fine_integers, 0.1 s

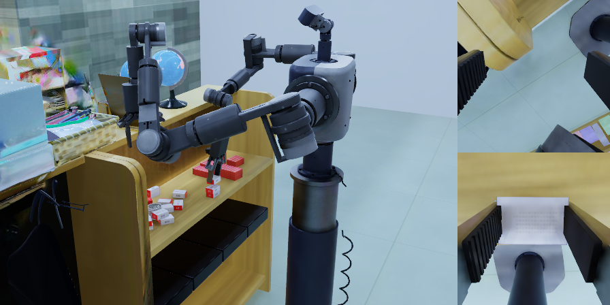R 440 -98 76, 20 -3 -98, -16 -99 0, 45. L 462 385 371, -2 -1 -100, -68 -73 2, 74. Camera -329 1657 883, 35 -87 -34, -93 -37 0
44027,-9835,7586,30972,-2498,3168,4513,46204,38540,37098,29117,-11403,-312,7430

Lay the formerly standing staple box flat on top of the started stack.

43868,-8405,6521,30940,-2740,3154,3444,46211,38523,37098,29112,-11424,-304,7430
